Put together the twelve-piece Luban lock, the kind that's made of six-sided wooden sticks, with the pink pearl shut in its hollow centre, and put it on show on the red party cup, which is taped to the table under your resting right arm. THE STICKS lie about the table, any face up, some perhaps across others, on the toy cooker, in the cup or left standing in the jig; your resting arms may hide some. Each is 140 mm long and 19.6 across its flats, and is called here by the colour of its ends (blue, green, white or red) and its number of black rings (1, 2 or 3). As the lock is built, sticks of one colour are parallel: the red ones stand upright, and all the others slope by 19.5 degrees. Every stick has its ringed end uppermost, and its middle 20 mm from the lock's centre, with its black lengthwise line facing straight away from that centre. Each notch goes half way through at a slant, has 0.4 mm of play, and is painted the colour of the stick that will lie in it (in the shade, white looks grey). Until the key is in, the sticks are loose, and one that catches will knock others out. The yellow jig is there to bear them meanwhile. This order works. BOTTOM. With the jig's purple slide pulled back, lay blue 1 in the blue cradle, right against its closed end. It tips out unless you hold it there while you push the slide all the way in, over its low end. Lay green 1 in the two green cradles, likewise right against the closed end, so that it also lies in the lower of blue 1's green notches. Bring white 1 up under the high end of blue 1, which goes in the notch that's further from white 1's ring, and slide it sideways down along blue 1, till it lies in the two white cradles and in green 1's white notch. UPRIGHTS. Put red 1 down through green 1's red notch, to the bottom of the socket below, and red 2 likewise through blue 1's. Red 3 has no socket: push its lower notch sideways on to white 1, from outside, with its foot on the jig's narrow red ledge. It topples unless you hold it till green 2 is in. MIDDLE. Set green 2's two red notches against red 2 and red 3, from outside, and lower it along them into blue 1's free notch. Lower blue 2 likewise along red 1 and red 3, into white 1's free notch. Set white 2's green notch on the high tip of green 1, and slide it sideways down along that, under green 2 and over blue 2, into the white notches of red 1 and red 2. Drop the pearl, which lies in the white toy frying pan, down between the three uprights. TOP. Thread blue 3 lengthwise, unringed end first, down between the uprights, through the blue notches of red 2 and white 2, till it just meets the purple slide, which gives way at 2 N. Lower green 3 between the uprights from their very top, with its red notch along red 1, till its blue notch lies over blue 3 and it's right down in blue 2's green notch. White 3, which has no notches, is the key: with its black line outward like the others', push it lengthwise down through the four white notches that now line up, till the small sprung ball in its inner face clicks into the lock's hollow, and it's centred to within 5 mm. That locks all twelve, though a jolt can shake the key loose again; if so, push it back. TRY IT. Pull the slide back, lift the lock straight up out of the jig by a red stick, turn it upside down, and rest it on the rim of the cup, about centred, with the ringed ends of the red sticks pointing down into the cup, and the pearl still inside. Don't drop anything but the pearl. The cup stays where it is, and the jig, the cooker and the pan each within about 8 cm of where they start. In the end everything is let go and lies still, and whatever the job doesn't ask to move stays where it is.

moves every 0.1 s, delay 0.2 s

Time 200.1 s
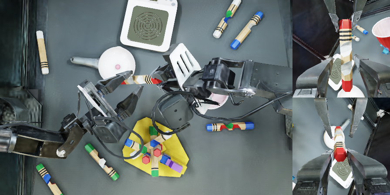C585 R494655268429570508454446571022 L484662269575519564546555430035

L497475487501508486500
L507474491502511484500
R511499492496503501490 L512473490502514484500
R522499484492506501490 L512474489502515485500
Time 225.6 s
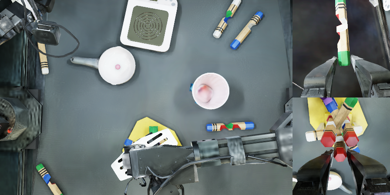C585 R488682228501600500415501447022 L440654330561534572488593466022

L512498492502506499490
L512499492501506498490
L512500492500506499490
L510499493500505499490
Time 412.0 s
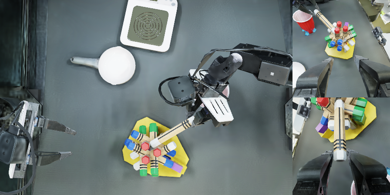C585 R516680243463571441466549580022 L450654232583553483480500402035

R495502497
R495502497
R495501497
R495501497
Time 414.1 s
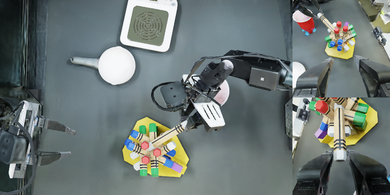C585 R512681241462571441466549580022 L450654232583553483480500402035

R503498501
R503498501
R503498502
R503498502
R503498501
R503498501
R502498501
hold
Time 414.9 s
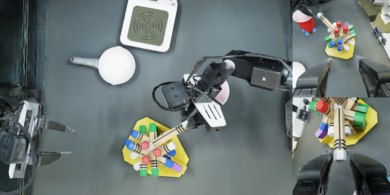C585 R513681241461571441466549581022 L450654232583553483480500402035

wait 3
R500502499
R500503498500499499490
R498504497499500500490
R497505496
R496506495499500501490
R495506494499500501490
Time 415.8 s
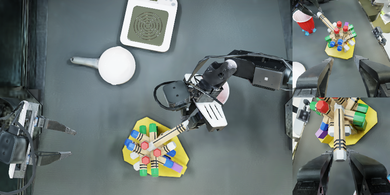C585 R513681241460571441467549581022 L450654232583553483480500402035

R496504496499501501490
R497502498
R498502498
R499502498
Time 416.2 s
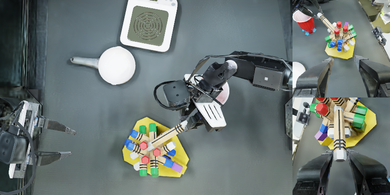C585 R512681241458569441467549581022 L450654232583553483480500402035

R499502497
R498503497
R498502498
R499502497
R498502498
R499502498
R499502498
R499501498
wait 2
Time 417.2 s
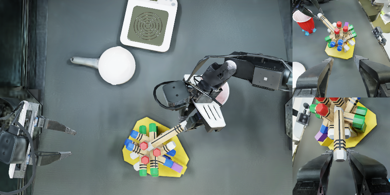C585 R512681240458569441468549581022 L450654232583553483480500402035

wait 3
R500498502500500501490
R499496504501501501490
R501496505500502502490
R502495505500502503490
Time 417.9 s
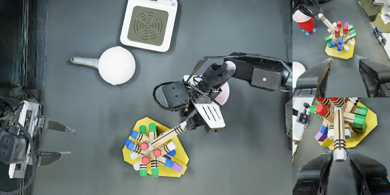C585 R512682240458569441467549581022 L450654232583553483480500402035

R504494506500503503490
R505493506499503503490
R504496504499503502490
R503499502
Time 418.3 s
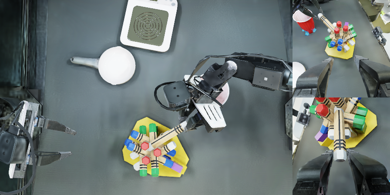C585 R512681240457568441466548581022 L450654232583553483480500402035

R503499502
R503498502
R503498502
R503498502
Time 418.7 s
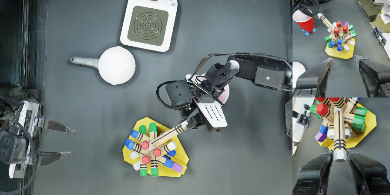C585 R512681240456568441467549581022 L450654232583553483480500402035

R502497503
R502498503
R501499502
R500499502
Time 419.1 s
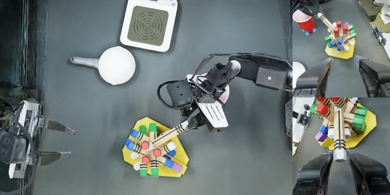C585 R513681241455567441467549581022 L450654232583553483480500402035

hold
hold
R500499502
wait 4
R500502499500499499490
R500504497
R499504496
R497505495499500500490
R496505494
R496506493498500500490
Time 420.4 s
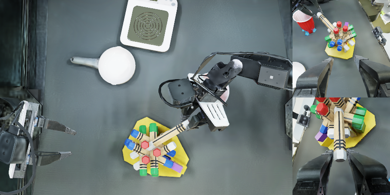C585 R513681241454567442468549581022 L450654232583553483480500402035

R497505495498500500490
R498502497499500500490
R499503497
R499503496
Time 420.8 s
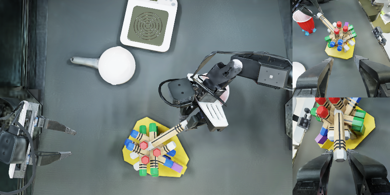C585 R512681241452566442468549581022 L450654232583553483480500402035

R499503496
R499504496
R499503497
R499503497
R500503497
R500503497
R500502497
R500502498
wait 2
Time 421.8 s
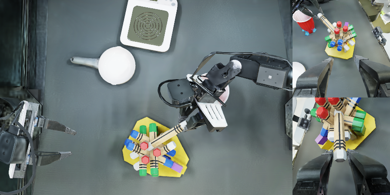C585 R511681240452565441468549581022 L450654232583553483480500402035

hold
R499500500
R499498501
R497499499500500501490
R495500499
R494500498
R493499498500501502490
R493499498
R493500498
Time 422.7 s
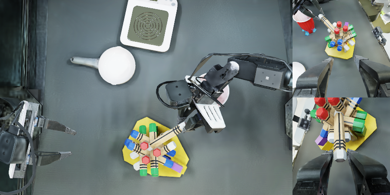C585 R510682240452565441468550581022 L450654232583553483480500402035

R493500498
R493499499
R493499498500500502490
R493499498
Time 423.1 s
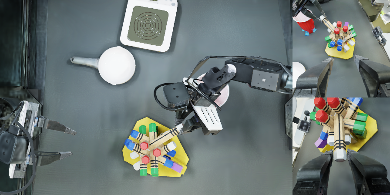C585 R509683238452565441468550581022 L450654232583553483480500402035

R493499497
R493499498
R495499499
R498500499
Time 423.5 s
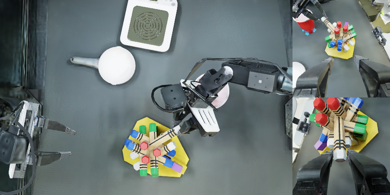C585 R507683237451564441468550581022 L450654232583553483480500402035

hold
hold
hold
hold
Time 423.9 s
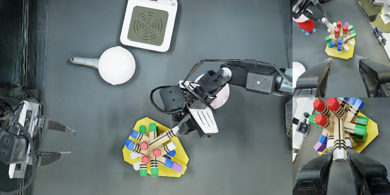C585 R507684237451564441468549581022 L450654232583553483480500402035

hold
hold
R500498501
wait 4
R498500499
R496501498
R494502497
R493503496
R492502496
R492503496
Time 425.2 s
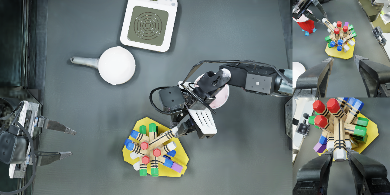C585 R506684237450564441468549581022 L450654232583553483480500402035

R492502495
R492502495
R492503496
R491502495
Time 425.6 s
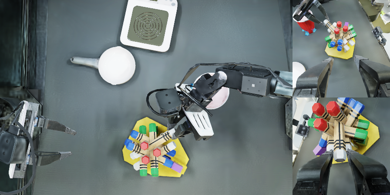C585 R504685235450564441468549581022 L450654232583553483480500402035

R492503496
R492503495
R492503496
R492502495
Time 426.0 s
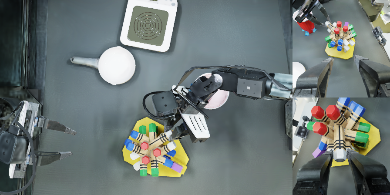C585 R502685234450564441467549581022 L450654232583553483480500402035

R494501497
R496501498
R497501499
R497500499
